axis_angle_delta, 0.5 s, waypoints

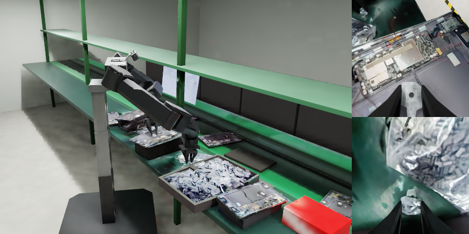R 370 -259 29, -2 0 -100, 97 23 -2, 24. L 195 -40 110, 9 -67 -74, -100 -9 -5, 24. Camera 95 -1756 842, 13 93 -34, 99 -13 0

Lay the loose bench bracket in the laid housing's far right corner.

right position: 0.6 -0.7 4.3; rotation: 0.20 -0.71 -0.68 1.9; gripper: 2.0
left position: 0.1 -0.2 3.7; rotation: -0.97 -0.18 -0.15 2.1; gripper: 1.9
